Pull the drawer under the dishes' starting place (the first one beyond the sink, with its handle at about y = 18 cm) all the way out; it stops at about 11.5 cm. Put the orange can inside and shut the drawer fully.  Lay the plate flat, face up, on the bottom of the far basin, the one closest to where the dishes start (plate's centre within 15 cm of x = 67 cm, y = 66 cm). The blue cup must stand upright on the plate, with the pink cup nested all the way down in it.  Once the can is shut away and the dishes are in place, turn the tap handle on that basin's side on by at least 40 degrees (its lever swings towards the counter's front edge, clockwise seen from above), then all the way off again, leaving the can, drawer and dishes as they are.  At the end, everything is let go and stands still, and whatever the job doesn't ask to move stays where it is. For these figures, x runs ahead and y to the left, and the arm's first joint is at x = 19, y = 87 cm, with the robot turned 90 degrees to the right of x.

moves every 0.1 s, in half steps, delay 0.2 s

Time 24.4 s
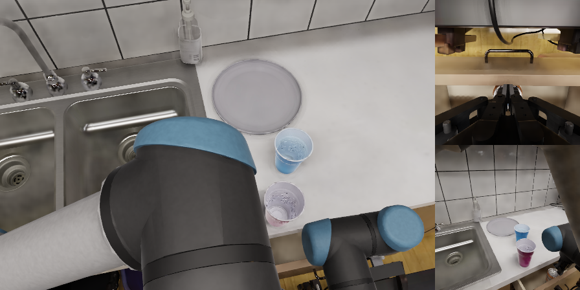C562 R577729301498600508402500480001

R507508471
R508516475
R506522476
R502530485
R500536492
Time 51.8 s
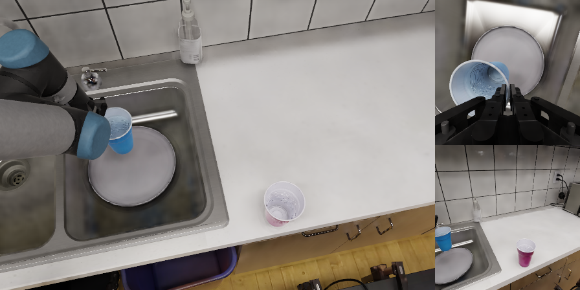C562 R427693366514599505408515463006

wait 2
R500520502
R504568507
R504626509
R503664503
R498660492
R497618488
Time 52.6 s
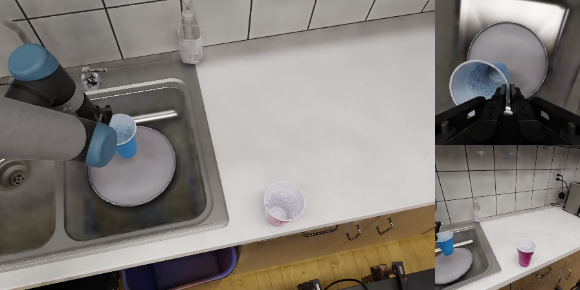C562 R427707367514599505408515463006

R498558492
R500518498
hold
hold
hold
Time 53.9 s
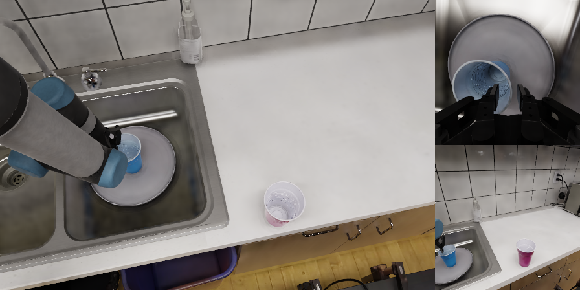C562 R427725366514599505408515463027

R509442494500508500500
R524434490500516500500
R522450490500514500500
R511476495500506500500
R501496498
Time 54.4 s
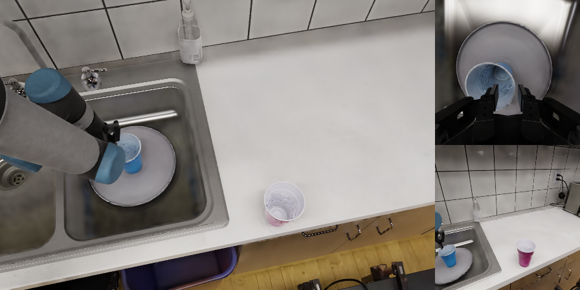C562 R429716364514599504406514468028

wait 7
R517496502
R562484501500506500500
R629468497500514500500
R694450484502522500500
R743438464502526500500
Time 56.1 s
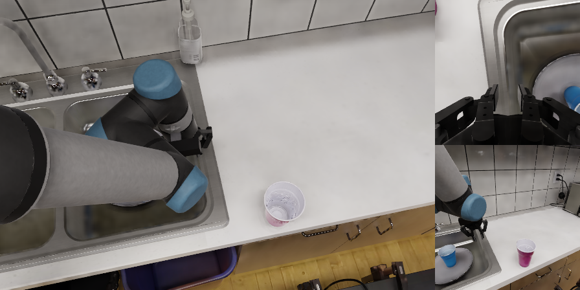C562 R490699350514599501401514491028

R698430353502524500500
R648444374502520500500
R590462416500512498500
R542482461
R513494493
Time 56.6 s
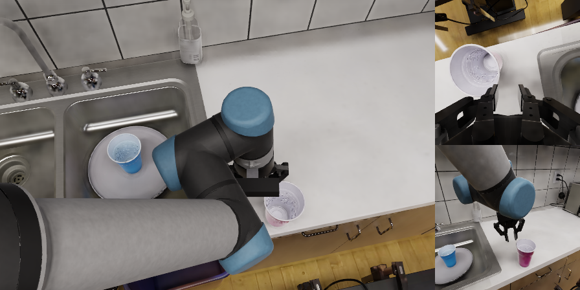C562 R524687325514599499401514506028

R503498503
R503498503
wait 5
R500520500
R498554499
R495570497
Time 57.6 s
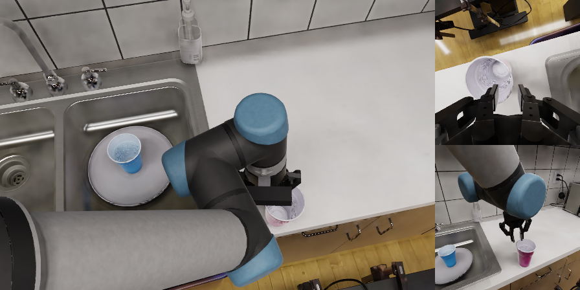C562 R528686322515599498401515507028

R495548497
R497518497
R497504497
R498504499
R498504499
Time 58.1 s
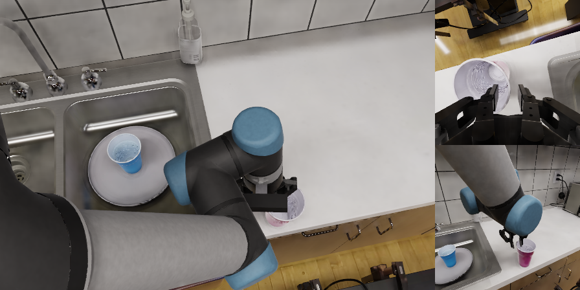C562 R527694322515599499401515507028

R498504499
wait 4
R500500500500500502472
R500500500500500502472
R502500500500500500472
R502500500500500500486
R500500500500500500495
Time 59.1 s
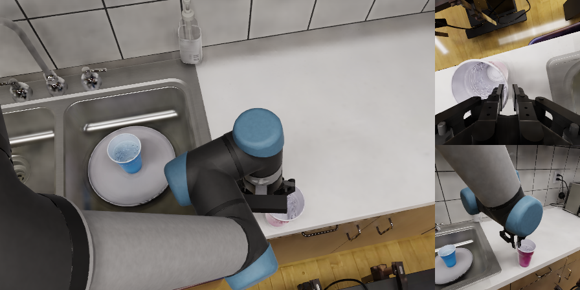C562 R527695322514599499401515507010

R498500500500500500494
R500500500500500500494
hold
hold
hold
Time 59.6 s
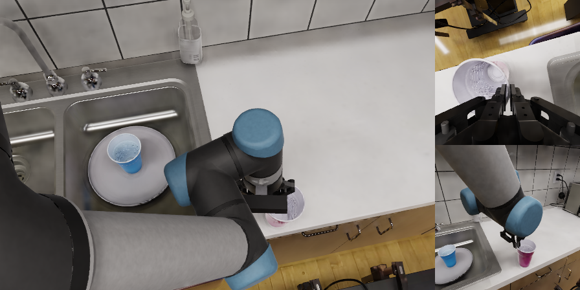C562 R527695322515599499401515507006

hold
R500474500
R500448500
R500452500
R502474501
R502494501
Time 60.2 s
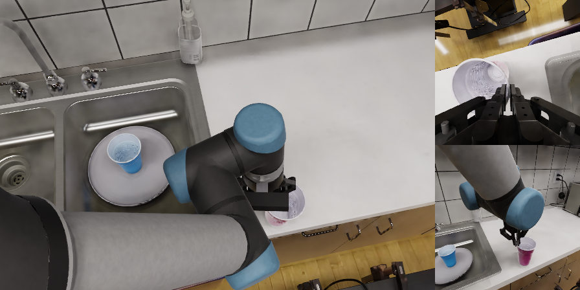C562 R527690321514599499401514507006

R502496501
R502496501
R502496501
R502496501
R502496501
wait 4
R486500512500494500494
R452502545500480500494
R398504587500458500494
R341506624500438500494
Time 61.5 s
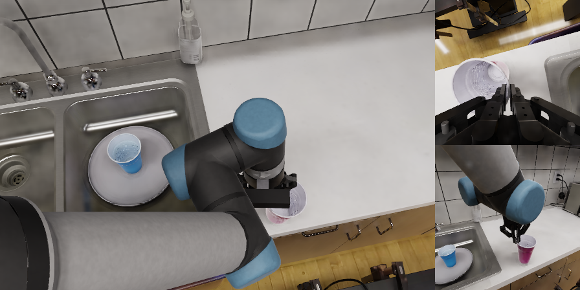C562 R526688323515599499401515505006

R293506638500422500494
R256506635500412500494
R234506616500406500494
R229508588500406500494
R244508556500412500494
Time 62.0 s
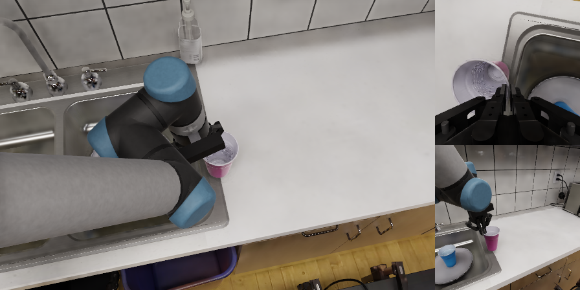C562 R485689350513599507412515454006

R274506530502424500494
R322504512502440500494
R387502502500462500494
R448502499500484500494
R487502497
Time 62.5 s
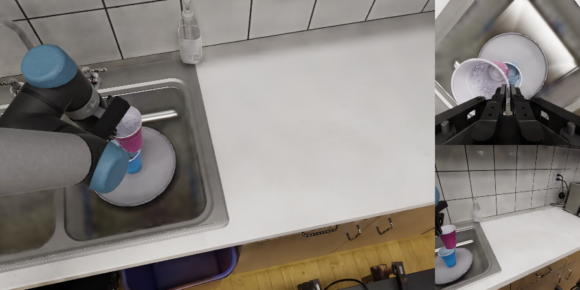C562 R435690360507599514453516413006

R497504497
R497504497
R497504497
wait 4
R500518502
R503562505
R506618507
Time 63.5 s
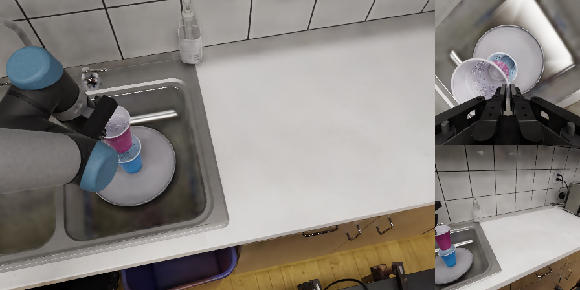C562 R431691360507599514457516411006

R504654501
R500650492
R499608488
R500552494
R502514500
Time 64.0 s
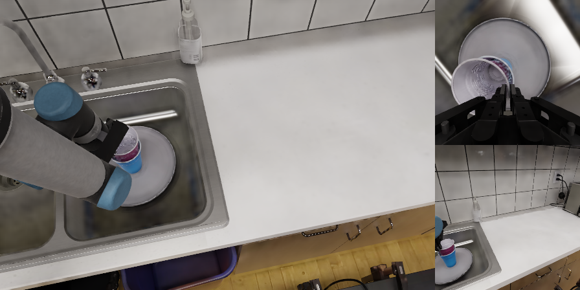C562 R431717360507599514457516411006

R502500501
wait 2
R502500501
R502504500
R502506500
R502506500
R502506500
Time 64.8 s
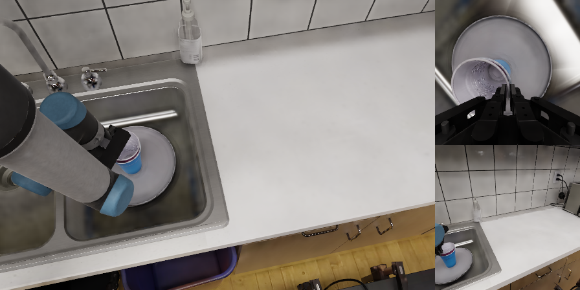C562 R431721360507599514457516411006

R502506500
R500500500
R500500500
R500498498
hold
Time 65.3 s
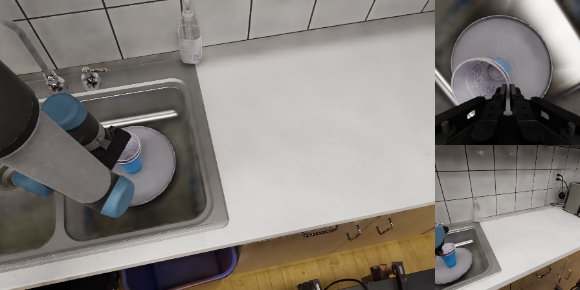C562 R432722360507599514457516411006

R500498500500500500514
R500500500500500500514
R500498500500500500514
R500496500500500500506
R499480496
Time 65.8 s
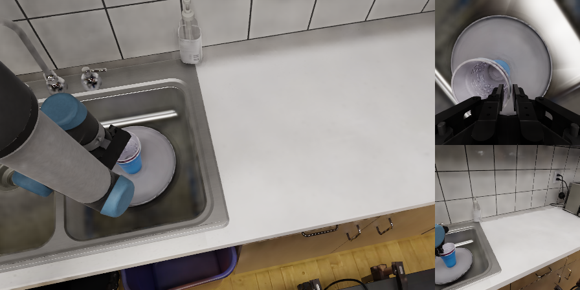C562 R432721360507599514457516411017

R497466495
R494442510502492500500
R492432527504484499500
R489426546508476498500
R488430552508474498500
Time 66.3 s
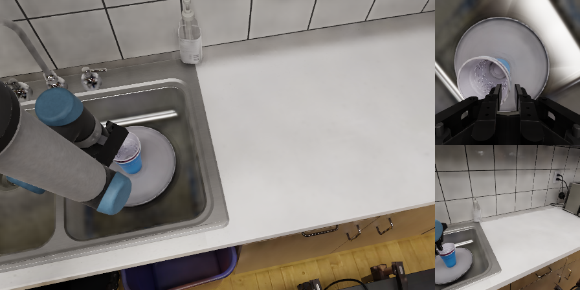C562 R431715360506599514459516410020

R491454537506482499500
R496478517502490500500
R497496503
R499496502
R499498502
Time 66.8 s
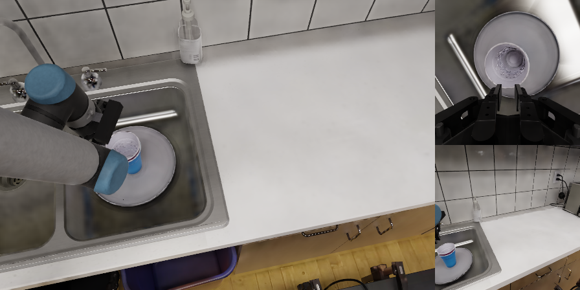C562 R429705367505598519471519406020

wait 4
R498498517502498500500
R496496559504488499500
R490494616506476499500
R477490663508466498500
R462488687507460496500
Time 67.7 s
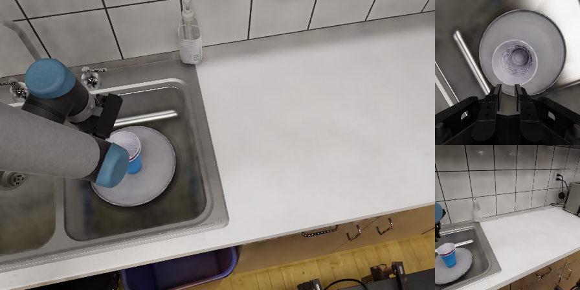C562 R429704373504598521475521405020

R450484688509460496500
R444484671507460496500
R446486637506468499500
R460492588504478499500
R481502538500490500500
